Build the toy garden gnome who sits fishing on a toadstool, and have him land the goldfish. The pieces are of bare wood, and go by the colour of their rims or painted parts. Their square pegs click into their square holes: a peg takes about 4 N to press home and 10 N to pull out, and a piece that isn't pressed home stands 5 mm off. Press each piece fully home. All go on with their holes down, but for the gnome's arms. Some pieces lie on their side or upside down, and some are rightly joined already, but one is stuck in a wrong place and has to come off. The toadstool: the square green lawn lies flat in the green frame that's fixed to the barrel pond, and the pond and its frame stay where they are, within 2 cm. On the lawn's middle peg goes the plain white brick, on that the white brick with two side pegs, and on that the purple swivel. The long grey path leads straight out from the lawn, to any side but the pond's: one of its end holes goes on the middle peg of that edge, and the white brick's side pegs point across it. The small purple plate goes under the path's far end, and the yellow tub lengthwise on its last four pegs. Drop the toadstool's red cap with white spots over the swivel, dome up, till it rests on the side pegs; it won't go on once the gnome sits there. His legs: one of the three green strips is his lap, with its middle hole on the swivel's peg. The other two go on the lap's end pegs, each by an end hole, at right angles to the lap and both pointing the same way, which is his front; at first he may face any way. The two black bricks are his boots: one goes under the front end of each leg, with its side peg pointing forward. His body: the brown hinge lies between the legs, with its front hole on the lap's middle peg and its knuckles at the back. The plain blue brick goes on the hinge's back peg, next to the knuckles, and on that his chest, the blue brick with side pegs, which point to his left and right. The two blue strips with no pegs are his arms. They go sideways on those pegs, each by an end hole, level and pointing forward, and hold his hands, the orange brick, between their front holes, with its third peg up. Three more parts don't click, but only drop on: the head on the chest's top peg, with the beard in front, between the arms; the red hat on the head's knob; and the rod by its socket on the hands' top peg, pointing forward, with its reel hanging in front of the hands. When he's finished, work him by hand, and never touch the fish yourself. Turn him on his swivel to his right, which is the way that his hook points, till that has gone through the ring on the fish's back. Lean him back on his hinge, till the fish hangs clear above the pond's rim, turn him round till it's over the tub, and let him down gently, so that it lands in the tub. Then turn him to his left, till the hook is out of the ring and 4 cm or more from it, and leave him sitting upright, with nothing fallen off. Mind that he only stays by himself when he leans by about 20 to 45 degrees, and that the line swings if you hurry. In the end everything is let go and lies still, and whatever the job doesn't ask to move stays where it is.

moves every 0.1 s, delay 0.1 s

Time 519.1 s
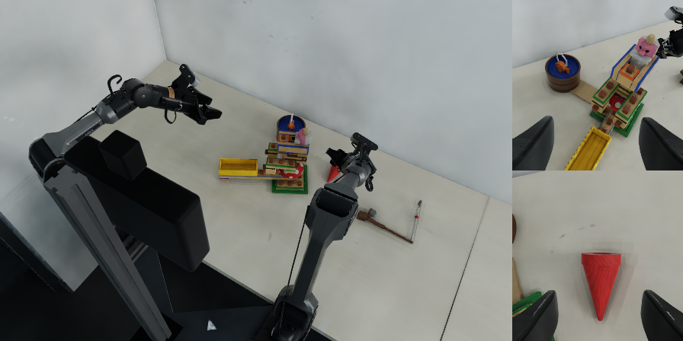C553 R569774460500578563582536456057 L470709461574557536547495412058

R497514505 L483503500502493496500
R498512505 L485502501502494496500
R498510504 L487502502502495497500
R498510504 L489502502502495497500
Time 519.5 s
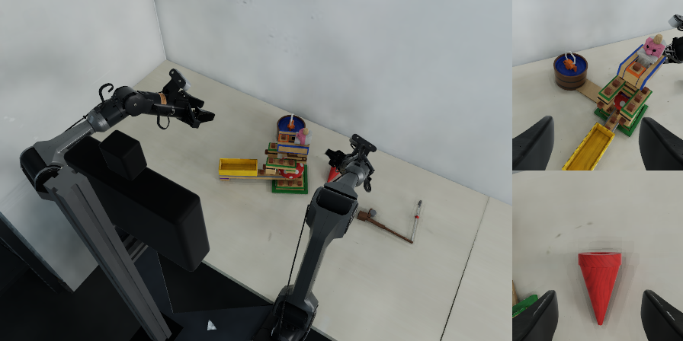C553 R569776461500578562581536455057 L465710460574554540552493415058

R498510504 L490501501502496497500
R498509504 L490501502502496497500
R498509504 L490501502502496498500
R498508503 L493501502502497498500
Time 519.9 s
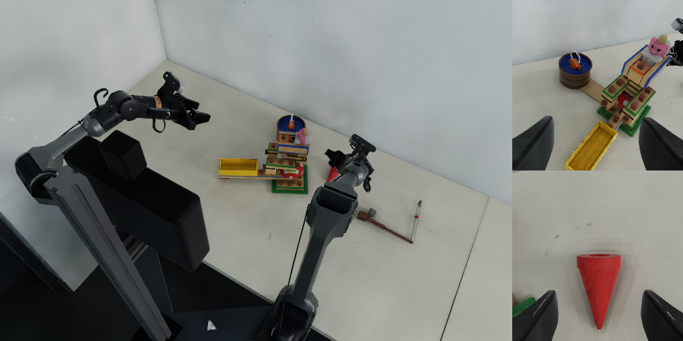C553 R569778462500578562581536455057 L461711459573553543554492416058

R498507502 L496500502502497498500
R497507501 L498499503502498499500
R497506501 L498499504
R497506501 L499499503
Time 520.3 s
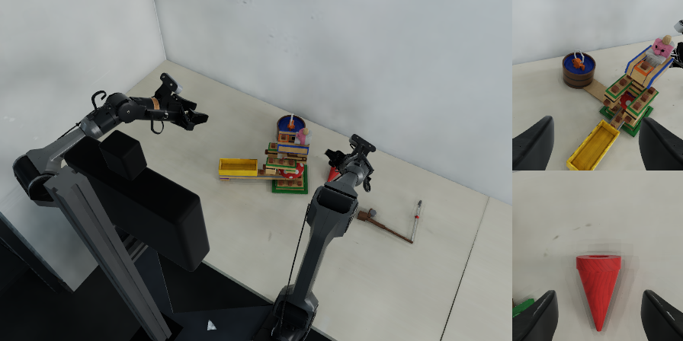C553 R569778463500578562581536455057 L460711460573552545556492418058

R498505501 L499499502
R499504500 L499499502
hold
hold
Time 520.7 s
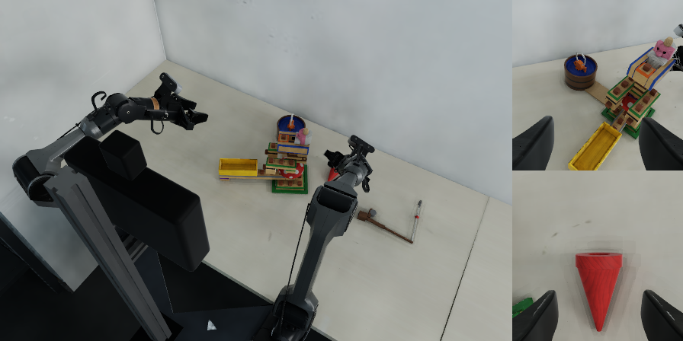C553 R568779463500579561582536455057 L460711460573551546557492418058

hold
hold
R500506506
R499512511
R499517515
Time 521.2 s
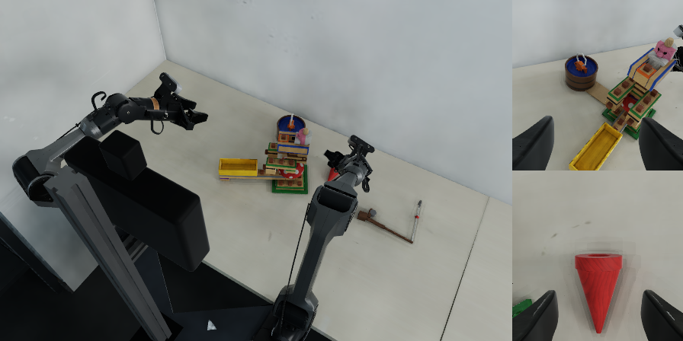C553 R569780464500579562582536455057 L460711460573551546557493418058

R499519516501500500500
R500517515
R501515514
R501513513
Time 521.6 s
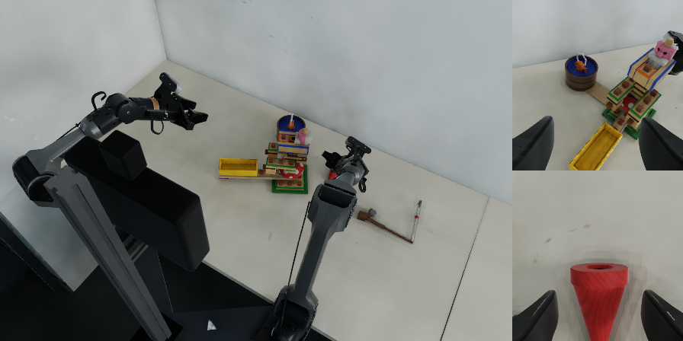C553 R568787468500579562582536455057 L460711460573551546557493418058

R500512513
R500508509
R500505506
R500501503500500500460
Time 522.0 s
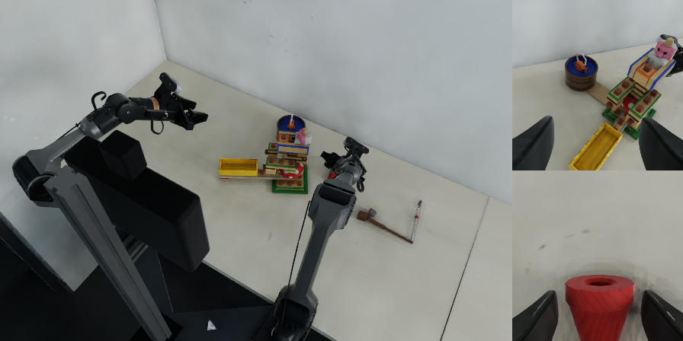C553 R568791472500579562582536455057 L460711460573551546557493418058

R501499502500500500460
R501499501500501500460
R500499500500500500460
R500499500500500500460
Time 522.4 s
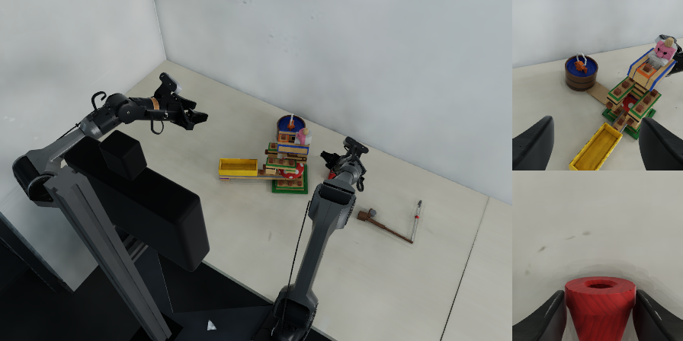C553 R568792472500578562582536455046 L460711460573551546557493418058

R500494500
R500489500
R501479499
R500470499
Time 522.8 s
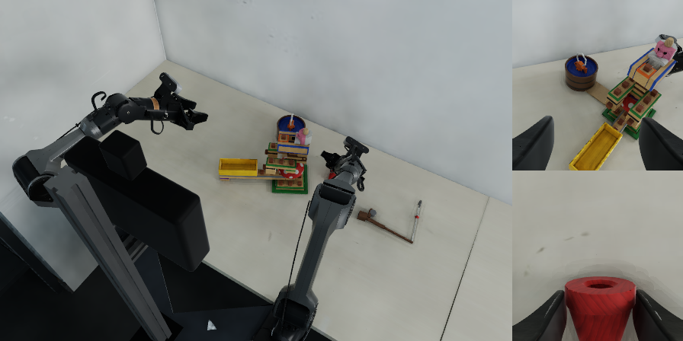C553 R568791472500579562582535455046 L460711460573551546557493418058

R499472500
R499480500
R499490499
R498494499
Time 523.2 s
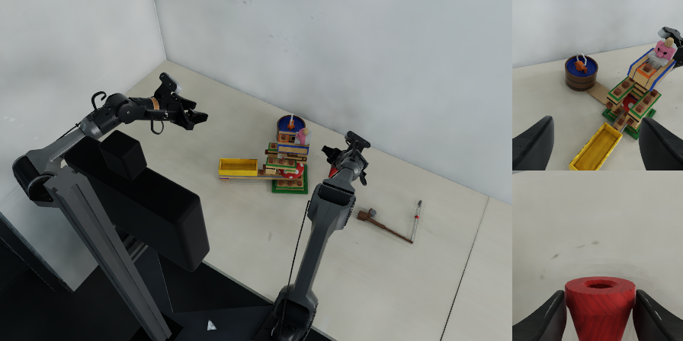C553 R568785473500579562582536455046 L460711460573551546557493418058

R498494499
R498494499
R499494500
R499496500
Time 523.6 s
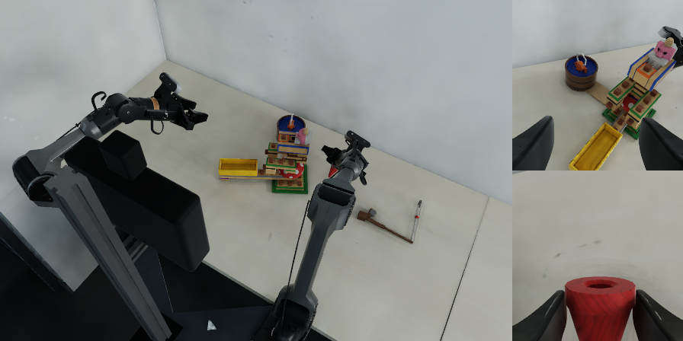C553 R568785473500579562582536455046 L460711460573551546557493418058

hold
hold
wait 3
R501489498
R501477497500501500490
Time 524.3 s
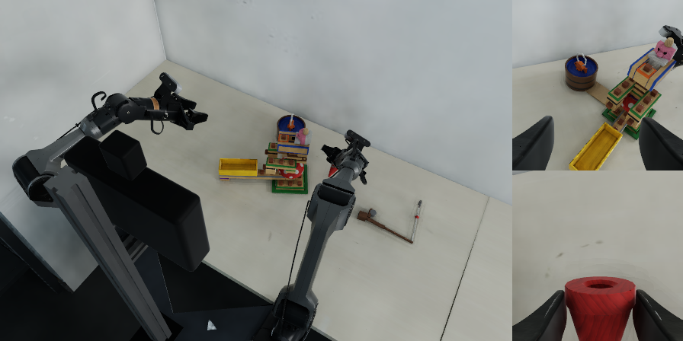C553 R568784472499579562582536456046 L460711460573551546557493418058

R499460489501506505490
R497449482502511510490
R495450477502515515490
R494458475501516518490
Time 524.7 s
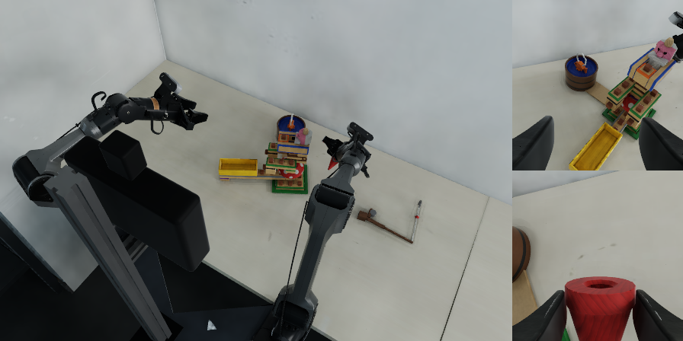C553 R566770470499577563577541451046 L460711460573551546557493418058

R492468476500517520490
R490473478500516521490
R488476481500516522490
R488477482501516522490
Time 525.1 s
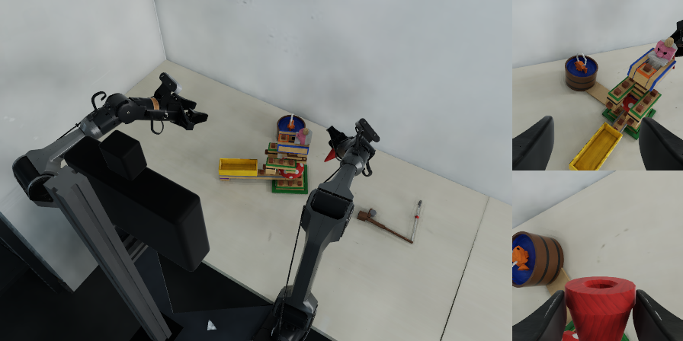C553 R563757463495576565558555440046 L460711460573551546557493418058

R488478484501516522490
R487479485501515523490
R487481487501515523490
R486482488501514524490
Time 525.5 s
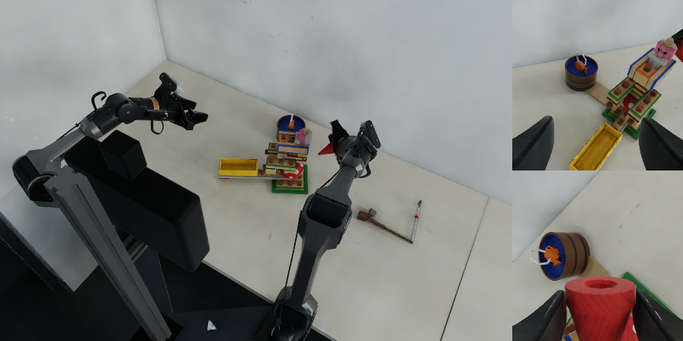C553 R558748458489573567533567433046 L460711460573551546557493418058

R486483489501514524490
R486483490500514524490
R486483491500513524490
R486483492500512524490
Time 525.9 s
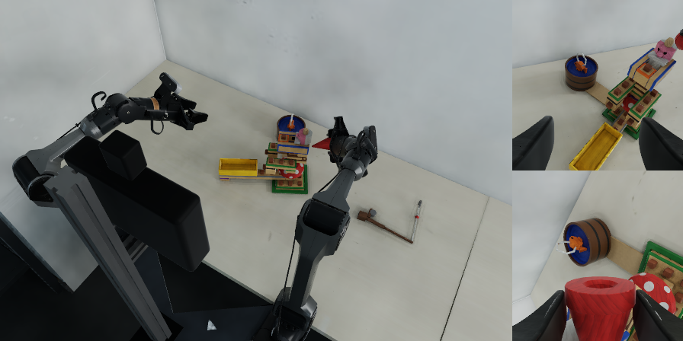C553 R553740455482569570506572431046 L460711460573551546557493418058

R486484493500512525490
R486485494500512525490
R486485495499511526490
R486485496499510526490
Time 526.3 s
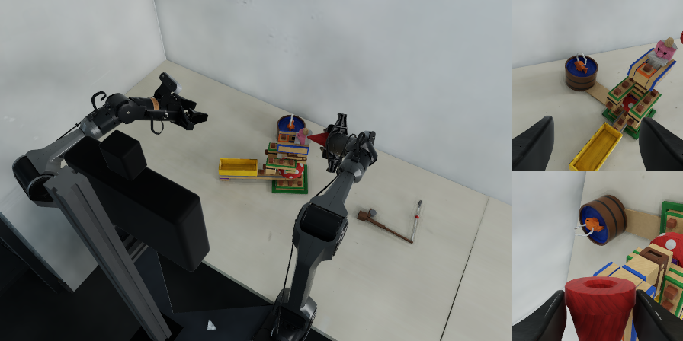C553 R548734453475563574479571432046 L460711460573551546557493418058

R486485497499510526490
R487485497499509526490
R487485498499509526490
R487485499499508526490
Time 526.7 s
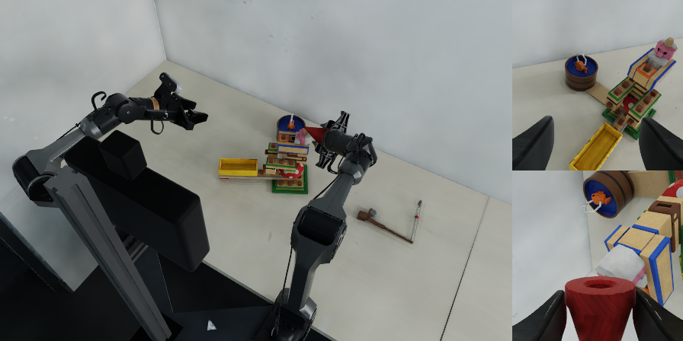C553 R543728453467556576455562435046 L460711460573551546557493418058

R488485501499507527490
R488485502498507527490
R489487503498506528490
R490487505498506528490
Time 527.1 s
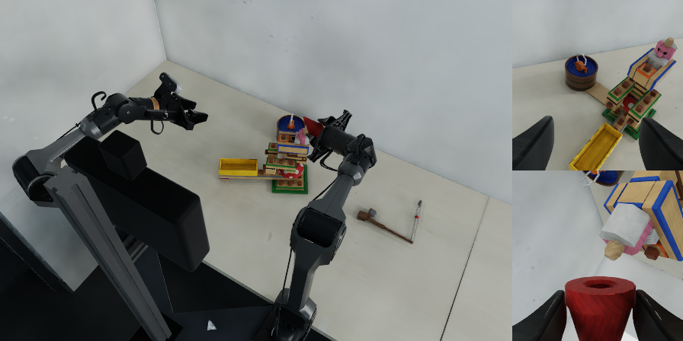C553 R539722453460547579435546440046 L460711460573551546557493418058

R490488507498504527490
R491491509497504528490
R492496513497503528490
R494499517497502528490
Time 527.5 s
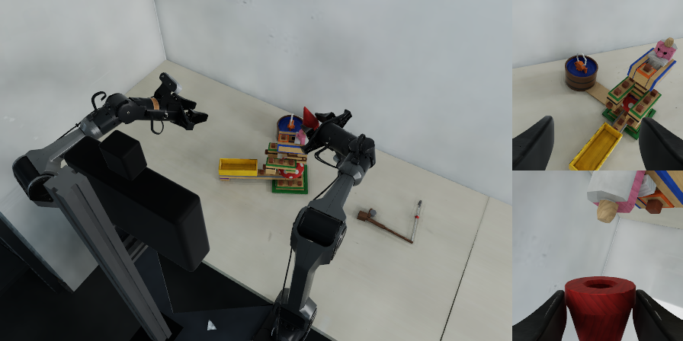C553 R535717455453536581422526443046 L460711460573551546557493418058

R496509518498501523490
R498515517499500518490
R499518514499500513490
R499519511499499510490
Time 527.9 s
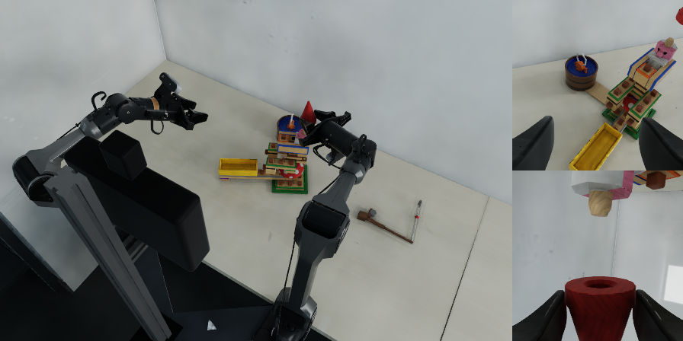C553 R535718460448526582417507445046 L460711460573551546557493418058

R499516508499499508490
R498515506499499506490
R498515504499499504490
R498516502499499503490
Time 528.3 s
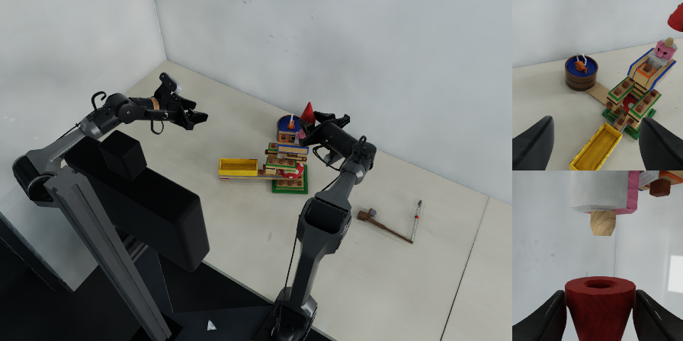C553 R535721462447524581417502445046 L460711460573551546557493418058

R499517502499499503490
R499517502499500503490
R499514502499500503490
R500510502
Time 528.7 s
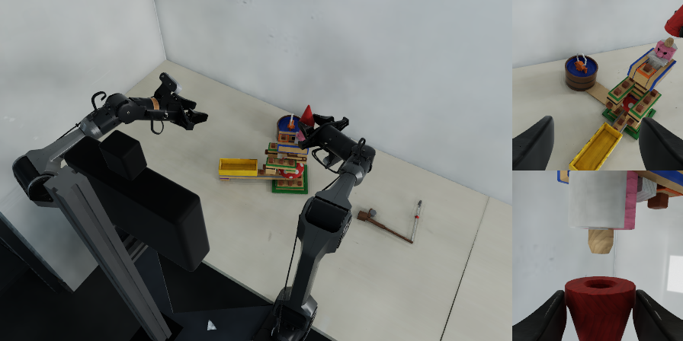C553 R534724462447524581417502445046 L460711460573551546557493418058

R500508502
R500508502
R501508502
R501508502
R500507502
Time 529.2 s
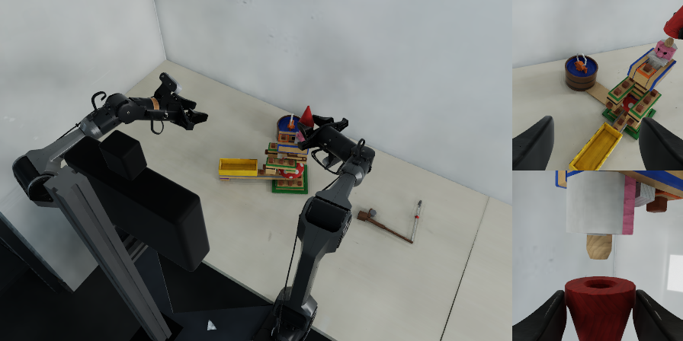C553 R534725462446523581417501445046 L460711460573551546557493418058

R500504501
hold
hold
hold
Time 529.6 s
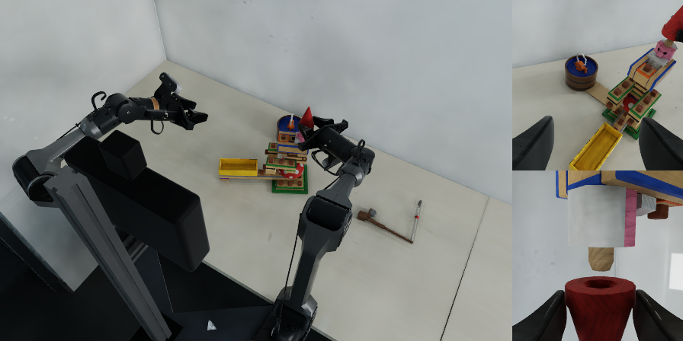C553 R535726463446523581417500445046 L460711460573551546557493418058

hold
R501502498
R503504497
R503504498
R503503499
R504502499
R504503499
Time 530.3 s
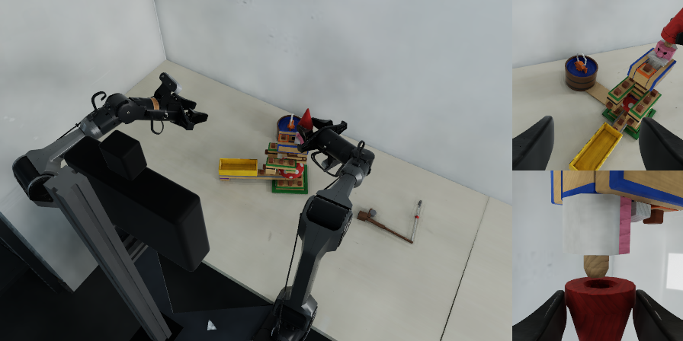C553 R534727462445523580417500444046 L460711460573551546557493418058

R504504499
R504505500
R504505500
R504505500
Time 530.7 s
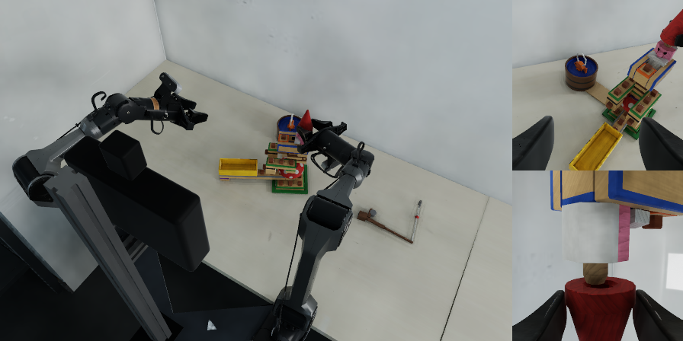C553 R534729462445523580417500444046 L460711460573551546557493418058

R504505499
R504503499
R504502499
R504501500
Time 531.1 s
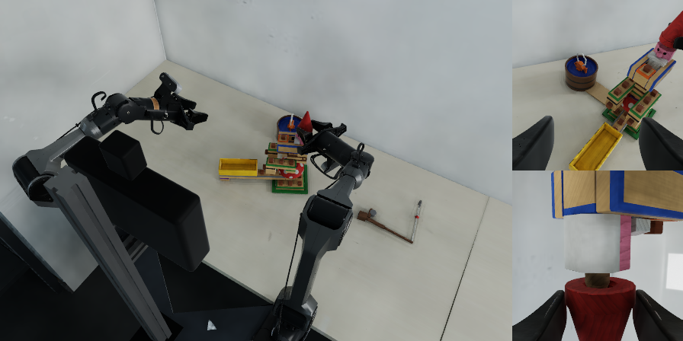C553 R534730462445523580417500444046 L460711460573551546557493418058

R504501500
R503500500
R502499500
hold
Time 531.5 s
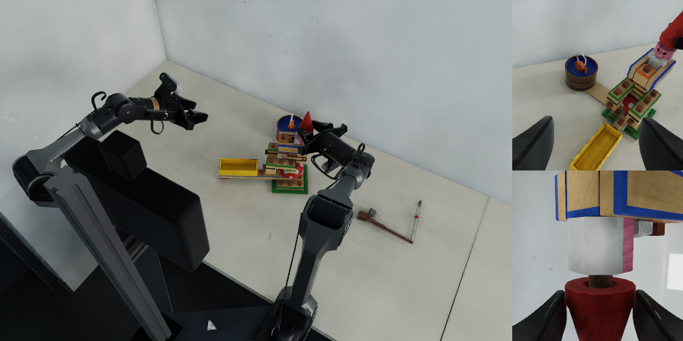C553 R535730462446523581417500444046 L460711460573551546557493418058

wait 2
R501501500
R500503500
R500505500
R499507500
R499507500
R499508500
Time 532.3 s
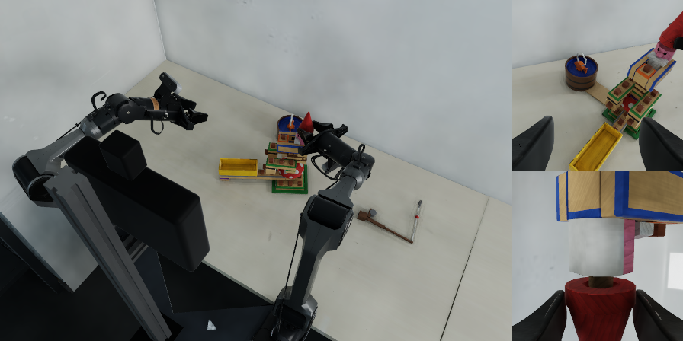C553 R535731462446522581417500444046 L460711460573551546557493418058

R499507501499500500519
R499506501499500500519
R499505500499500500516
R499504500
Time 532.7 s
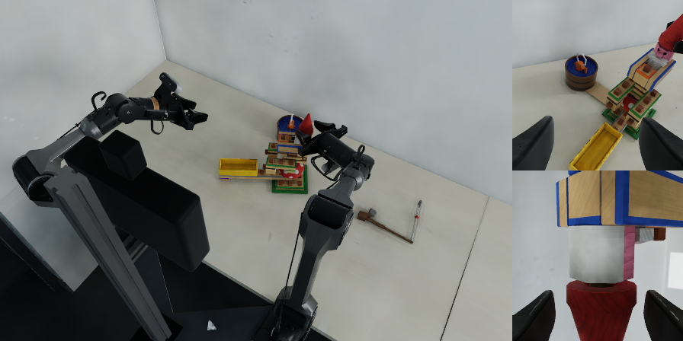C553 R535732462446522581417500444062 L460711460573551546557493418058

R499504500
R499502501
hold
R506498491
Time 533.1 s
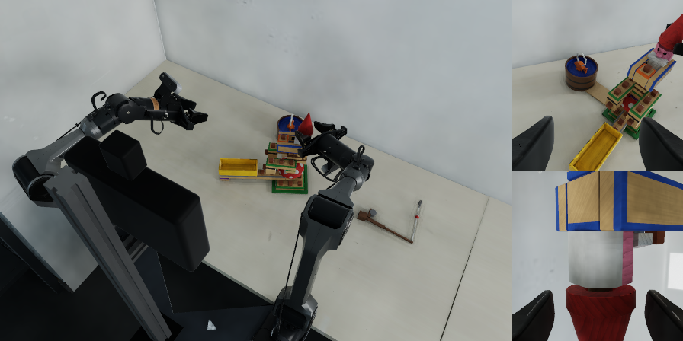C553 R535732462446523581417499444063 L460711460573551546557493418058

R513495481
R518494472502498495500
R519492467504496489500
R514497473505494482495
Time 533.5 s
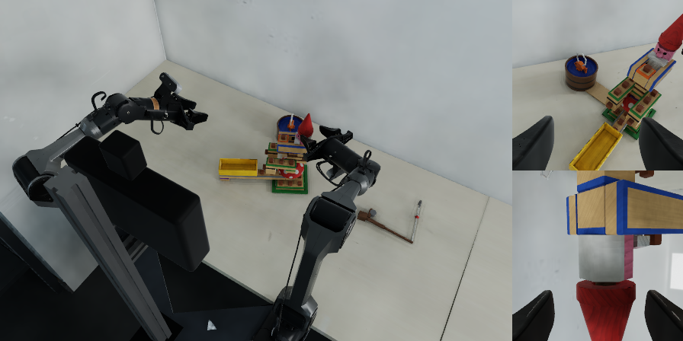C553 R539733457446523581417500445063 L460711460573551546557493418058

R510502481506492478495
R506507488506491477500
R506508491507491476500
R507508492507490476500
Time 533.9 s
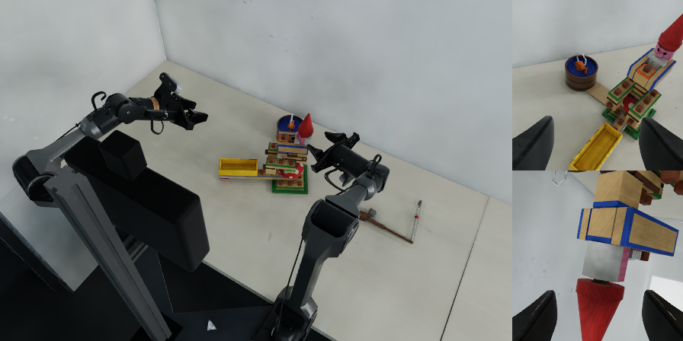C553 R543734451446530579423521439059 L460711460573551546557493418058

R508509493507490475500
R508510493506490475500
R508511493506489476500
R509512494506489476500
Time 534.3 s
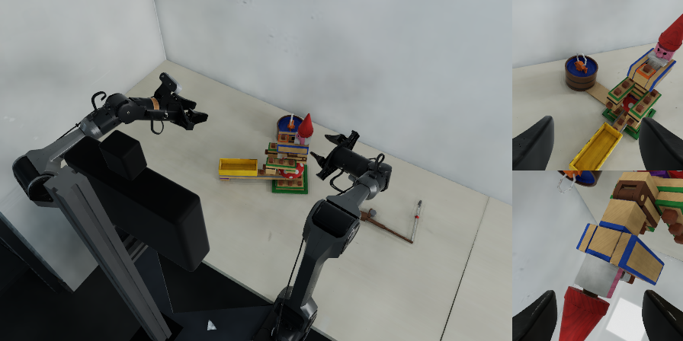C553 R545737449447538575438543434059 L460711460573551546557493418058

R510512494506489476500
R510512494506488477500
R511512494506488477500
R511512494506488477500
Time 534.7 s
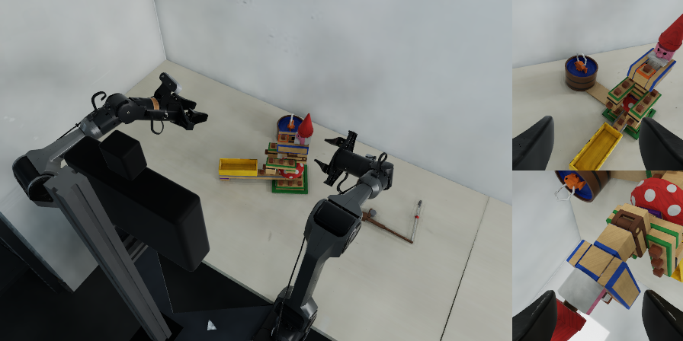C553 R547742448448546572459560431059 L460711460573551546557493418058

R511512493506487477500
R512512493505487477500
R513512493505487477500
R513511493505486477500
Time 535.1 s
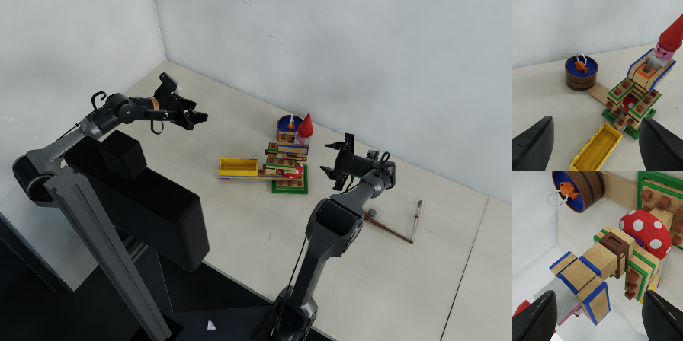C553 R550746446450554568485571432059 L460711460573551546557493418058

R513511493505486477500
R514510494505486478500
R513509494504488481500
R512508495503489484500
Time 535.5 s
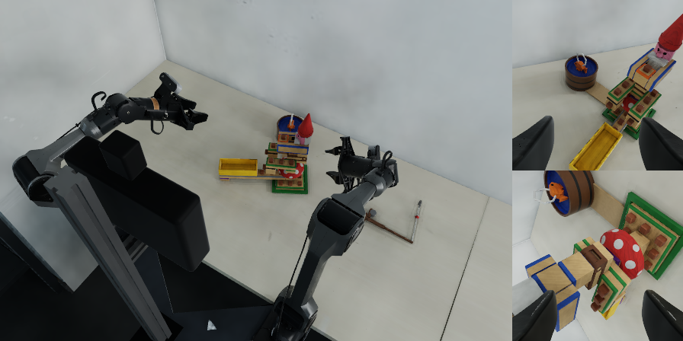C553 R552750444452561563511575435059 L460711460573551546557493418058

R511507495503491486500
R511506496503491487500
R510505495503491487500
R510505496502492488500
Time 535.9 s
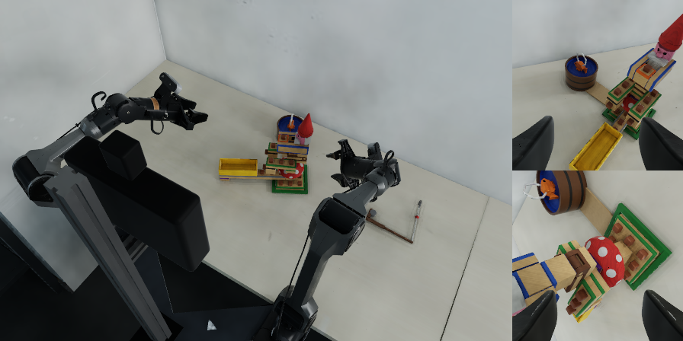C553 R555752443455565560528575440059 L460711460573551546557493418058

R508502497501495491500
R506501498501497495500
R505500499500499497500
R505499499
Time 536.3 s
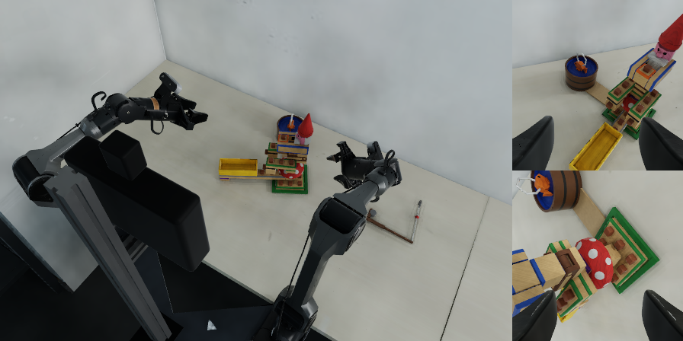C553 R556753442456568559536574443059 L460711460573551546557493418058

R505499499
R504499499
R503499499
R502499500
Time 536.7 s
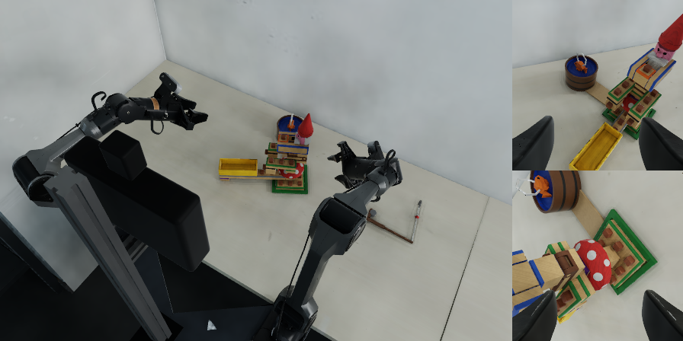C553 R557753442457568559537573443059 L460711460573551546557493418058

hold
hold
hold
hold
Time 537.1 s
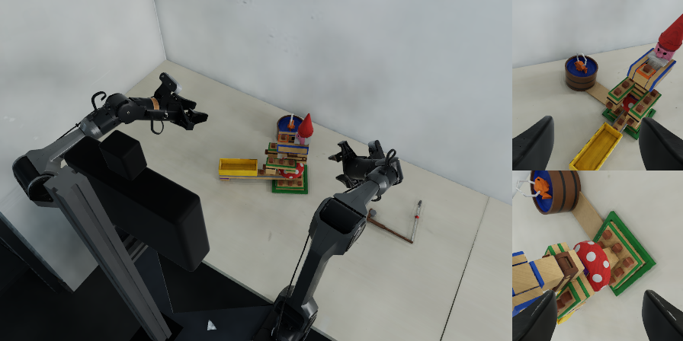C553 R557753442457569559538573443059 L460711460573551546557493418058

R504504497501495494500
R508508495502490488500
R511510494503485483500
R512511494504483481500
R512511493504482481500
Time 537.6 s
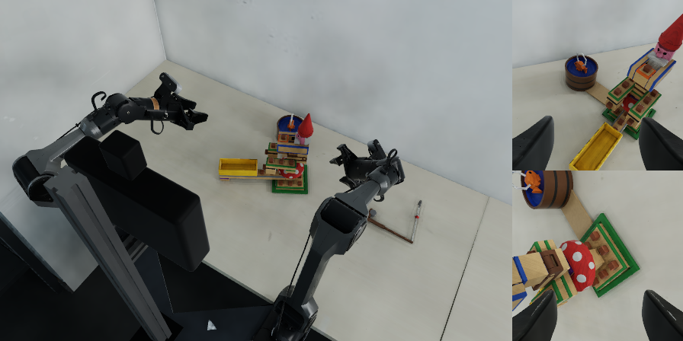C553 R560755440459573556552568449059 L460711460573551546557493418058

R513511493503482481500
R514510493503482481500
R514510493503482481500
R514509493502481482500
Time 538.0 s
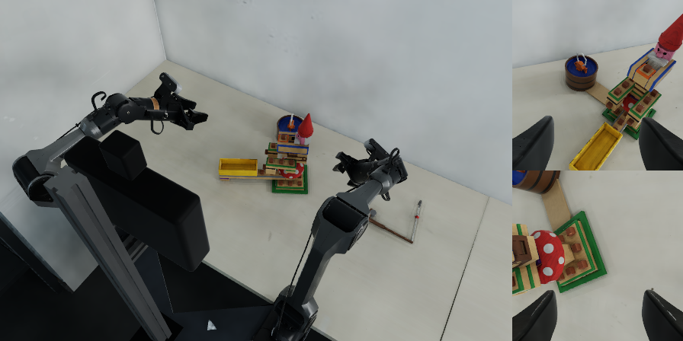C553 R564759438464578551574557464059 L460711460573551546557493418058

R515509494502481482500
R515509494502481482500
R515509493502480482500
R515509493501480483500
